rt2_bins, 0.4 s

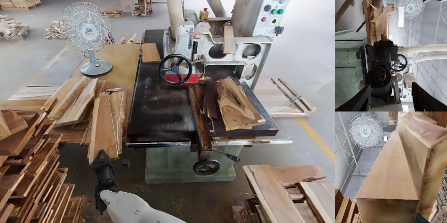R 655 197 90, 100 6 1, 1 0 -100, 23. L 356 279 119, 99 -16 0, 0 0 100, 51. Base. Head -16 42. Camera 171 40 725, 71 -21 -67, -28 -96 0

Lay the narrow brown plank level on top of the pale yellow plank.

0 126 137 118 127 127 127 255 128 128 128 128 128 128 108 128 128 128 128 128
